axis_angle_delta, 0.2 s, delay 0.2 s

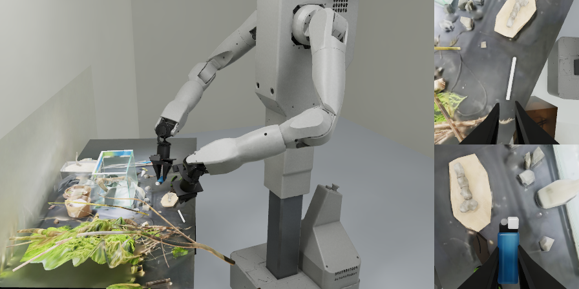R 574 -109 66, 20 27 -94, 79 -61 0, 21. L 580 179 95, 2 -50 -86, -100 -6 0, 19. Base. Camera 1102 1647 887, -39 -86 -34, -91 41 0

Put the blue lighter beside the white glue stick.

right position: -0.3 0.1 0.3; rotation: -0.09 1.00 -0.02 0.7; gripper: 0.0
left position: 0.0 0.0 0.0; rotation: 0.44 0.07 0.90 0.2; gripper: 2.0
base: 0.0 0.0 0.0
